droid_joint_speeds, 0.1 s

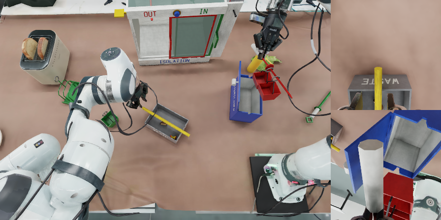R joints 0 25 9 -85 18 62 3, 440 -371 316, -78 21 -59, 0 -95 -32, 6. L joints 42 -48 -84 -138 -68 111 -60, 297 153 160, -10 -17 -98, 86 -51 0, 30. Camera -50 34 1037, 33 1 -94, -1 -100 -1

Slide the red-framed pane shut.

[-0.05, -0.07, -0.07, -0.24, 0.09, 0.30, 0.08, 1.00, 0.00, 0.00, 0.00, 0.00, 0.00, 0.00, 0.00, 0.63]
